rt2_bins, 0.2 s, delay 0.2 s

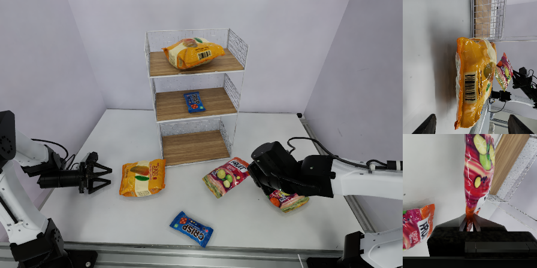R 245 -160 149, 70 22 -68, 49 55 68, 9. L 267 349 66, 32 -89 -32, 3 -32 95, 69. Camera -165 7 668, 75 1 -66, 2 -100 1

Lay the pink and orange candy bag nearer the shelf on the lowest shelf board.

0 149 149 124 139 121 119 255 128 128 128 128 128 128 72
